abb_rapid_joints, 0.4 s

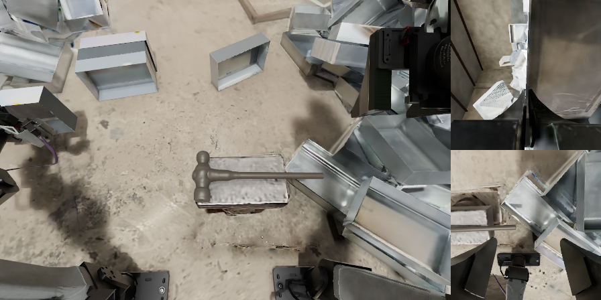R joints -11 85 109 -87 -4 -9, 273 -266 302, 45 -1 -89, -2 -100 0, 87. L joints 50 107 46 61 51 90, 396 510 187, 100 -3 0, 0 0 -100, 3. Camera 78 1 559, 44 -3 -90, -2 -100 2
T_ROB_R: MoveAbsJ [-11.0,85.4,109.3,-87.2,-4.5,-8.9], vmax, fine, tool0;
T_ROB_R: g_MoveTo 87.0;
T_ROB_L: MoveAbsJ [49.7,107.2,46.4,60.9,51.1,90.2], vmax, fine, tool0;
T_ROB_L: g_MoveTo 2.6;

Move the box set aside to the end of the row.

T_ROB_L: MoveAbsJ [37.3,99.9,43.0,55.9,33.9,90.0], vmax, fine, tool0;
T_ROB_L: g_MoveTo 0.0;
